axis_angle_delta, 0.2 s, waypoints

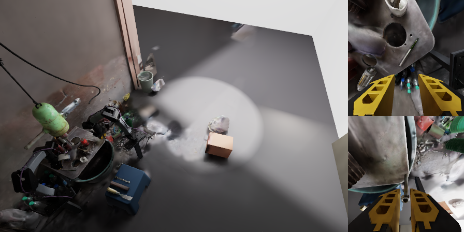R 233 -173 48, -11 -4 -99, 22 -97 2, 15. L 202 209 117, -2 -1 -100, -95 32 1, 40. Camera -842 3 1418, 43 -46 -78, -74 -68 0

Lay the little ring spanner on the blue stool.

right position: -1.9 0.7 2.2; rotation: 0.25 -0.21 0.94 16.4; gripper: 0.0
left position: -0.3 0.1 0.1; rotation: 0.00 0.03 -1.00 15.6; gripper: 4.1
